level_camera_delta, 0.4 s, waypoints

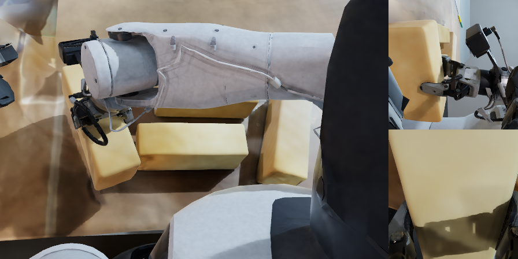R -48 693 318, -18 98 12, 90 12 41, 85. L -189 598 349, 77 21 61, 26 -97 1, 107. Camera 847, 18 90 40, 98 -20 0

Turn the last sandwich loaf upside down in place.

R497540496500500495460 L498500500500499501501
